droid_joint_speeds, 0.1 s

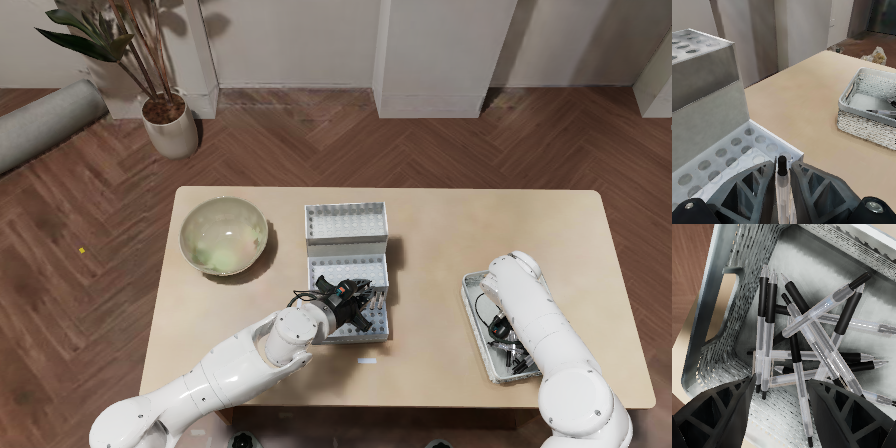R joints 9 -57 -48 -56 4 -22 70, 496 -411 89, -10 -38 -92, 71 62 -33, 37. L joints 37 -54 -22 -98 -66 30 14, 547 -38 193, 65 -59 -48, -68 -73 -3, 9. Camera 68 8 1300, 50 2 -87, 6 -100 0

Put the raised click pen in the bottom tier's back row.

[0.03, 0.33, -0.07, -0.28, -0.55, -0.20, -0.79, 0.78, 0.04, 0.00, 0.04, 0.06, 0.06, -0.08, -0.04, 1.00]
